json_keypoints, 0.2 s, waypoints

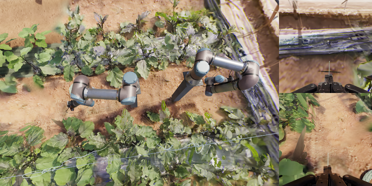R 11 -1047 440, 0 -70 -72, -100 0 -1, 1. L 18 837 516, 4 74 -67, 100 -6 -1, 1. Camera 475 -292 2102, -30 4 -95, 14 99 0
{"right": {"points": [10.4, -963.2, 525.8, 21.3, -1046.9, 439.9, 0.3, -1046.8, 439.7]}, "left": {"points": [13.8, 747.3, 596.5, 28.8, 836.0, 516.4, 7.8, 837.2, 516.5]}}

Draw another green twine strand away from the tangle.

{"right": {"points": [10.4, -963.0, 525.7, 20.8, -1046.9, 439.9, 0.8, -1046.8, 439.7]}, "left": {"points": [13.8, 747.3, 596.5, 28.5, 836.0, 516.4, 8.0, 837.2, 516.5]}}
